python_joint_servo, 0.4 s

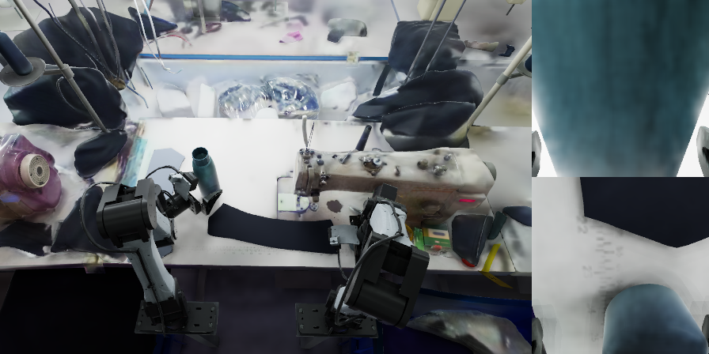R joints -23 82 41 -48 0 -113, 193 -292 21, 1 -1 -100, 100 0 1, 98. L joints 15 114 24 75 57 11, 372 162 71, 72 -68 -14, -68 -73 3, 98. Camera -129 -22 915, 53 0 -85, 2 -100 0
right.servo_j([-0.401, 1.426, 0.716, -0.846, 0.003, -1.975])
right.gripper.move(0.098)
left.servo_j([0.265, 1.986, 0.418, 1.310, 0.994, 0.189])
left.gripper.move(0.098)

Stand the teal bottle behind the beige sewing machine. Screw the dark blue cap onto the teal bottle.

right.servo_j([-0.401, 1.426, 0.711, -0.836, -0.002, -1.978])
left.servo_j([0.260, 1.988, 0.418, 1.316, 0.989, 0.199])
